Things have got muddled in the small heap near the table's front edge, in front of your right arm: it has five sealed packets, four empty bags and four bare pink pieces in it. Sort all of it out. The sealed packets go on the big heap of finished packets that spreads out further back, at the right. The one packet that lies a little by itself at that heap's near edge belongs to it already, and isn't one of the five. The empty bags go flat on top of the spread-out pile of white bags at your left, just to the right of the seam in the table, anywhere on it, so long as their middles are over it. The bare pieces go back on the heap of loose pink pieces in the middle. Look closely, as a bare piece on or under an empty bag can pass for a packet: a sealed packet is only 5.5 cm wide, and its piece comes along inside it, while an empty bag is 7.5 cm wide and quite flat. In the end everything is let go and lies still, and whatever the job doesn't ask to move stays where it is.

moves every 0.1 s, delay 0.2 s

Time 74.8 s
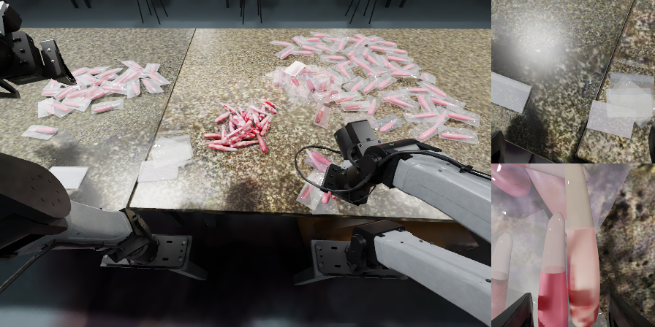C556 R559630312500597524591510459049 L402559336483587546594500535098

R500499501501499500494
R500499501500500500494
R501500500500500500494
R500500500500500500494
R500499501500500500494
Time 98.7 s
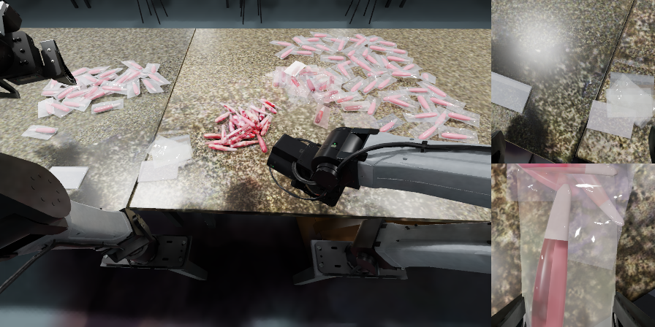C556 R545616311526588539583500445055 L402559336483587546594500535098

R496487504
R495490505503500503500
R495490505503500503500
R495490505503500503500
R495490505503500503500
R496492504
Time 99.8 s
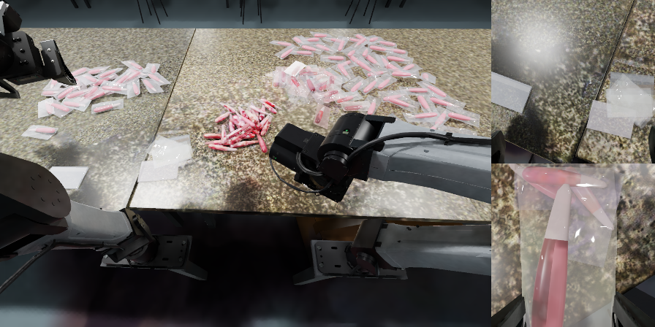C556 R545611311525588540583501445055 L402559336483587546594500535098

hold
R519500518499508499500
R538501535498516498500
R542502554497509498500
R535503564496497498500
R530504569494488497500
R528505570493484498500
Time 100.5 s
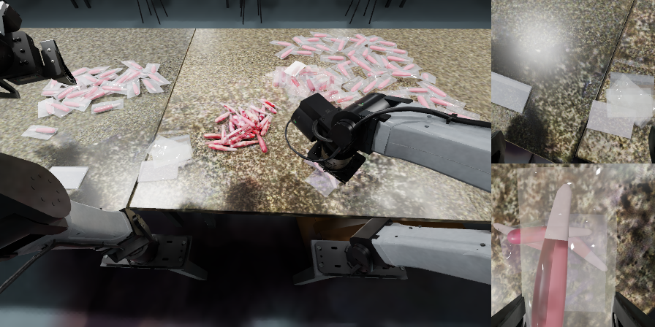C556 R558610328532587537570504428055 L402559336483587546594500535098

R528505572493483499500
R527504574495484500500
R527504576497486500500
R527505577498487501500
R529505579499489501500
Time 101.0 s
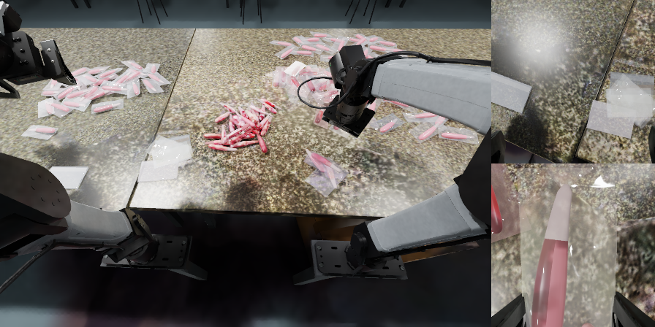C556 R572609357532587538575501434055 L402559336483587546594500535098

R530504580500490501500
R531504582501492501500
R532504582501493501500
R531512578501493502500
R530520575500493502500
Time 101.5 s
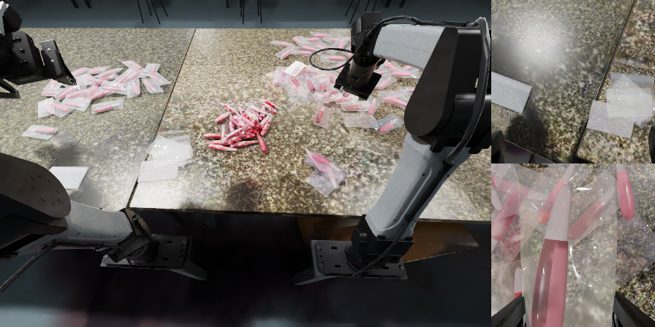C556 R588607392531586542579501439055 L402559336483587546594500535098

R522536555496493503500
R515548540493494503500
R507549524493494504500
R503543520496495503500
R500532511497496503500
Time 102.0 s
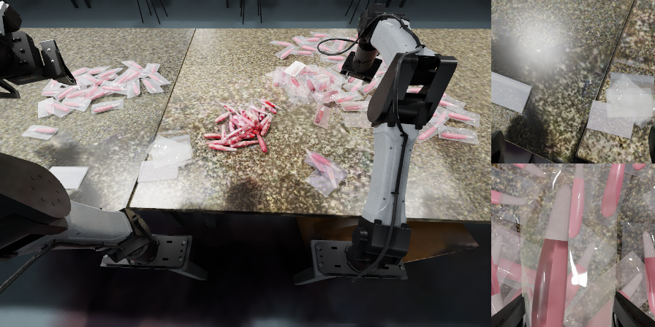C556 R600615416529587540581499442055 L402559336483587546594500535098

R499523507499497503500
R498518503499498503524
R498515502499498503524
R497517499497498504513
R497517498497498504500
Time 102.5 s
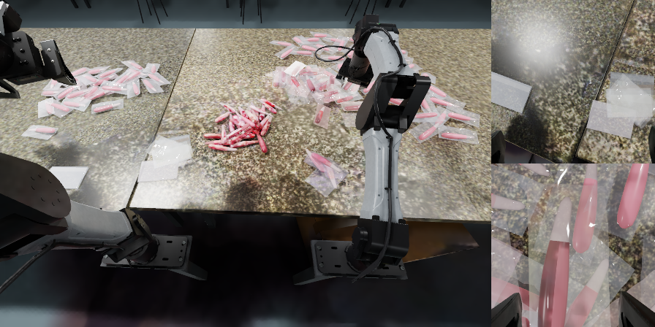C556 R601621421529587540582499443077 L402559336483587546594500535098

R497517499497498504500
R498517500498498503500
R498516500498499503500
R498512499498499502500
R498511498
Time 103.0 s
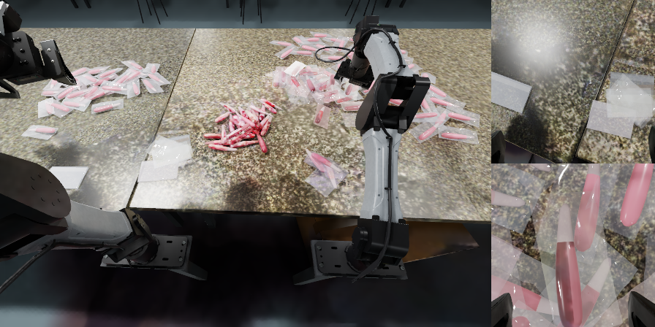C556 R601622420527588539583500444077 L402559336483587546594500535098

R499508498
R499505498
R499504498
R499503498
R499501498
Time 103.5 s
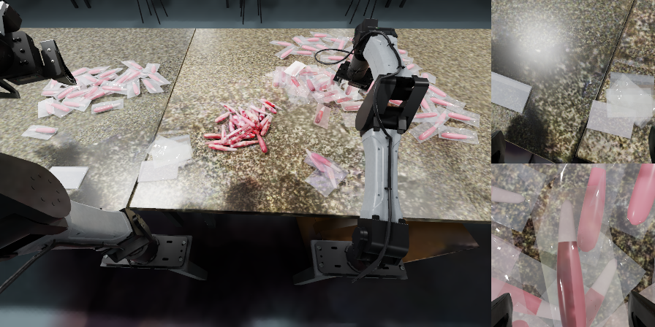C556 R601625421525589539583501445077 L402559336483587546594500535098

R499500498
hold
R494482484496499500500
R489465469493499501500
R483460444491497501500
R481456434496494500500
